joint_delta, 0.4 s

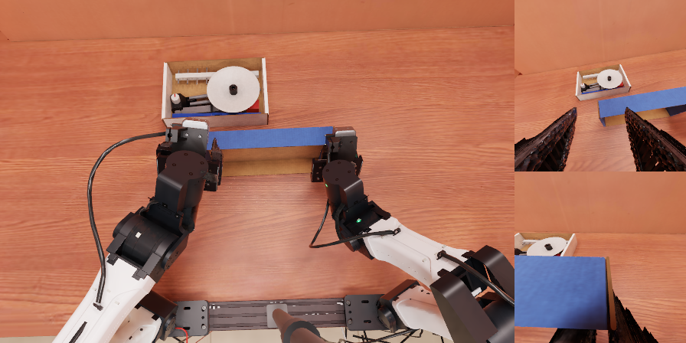R joints 30 82 24 31 27 13, 359 -133 133, 93 2 -36, 3 -100 1, 8. L joints -31 57 48 -23 -24 -7, 310 142 262, 87 -6 -49, -12 -99 -11, 63. Camera 38 30 885, 33 0 -95, -3 -100 -1

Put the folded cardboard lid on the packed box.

R500501497496492495492 L572625688304655760507
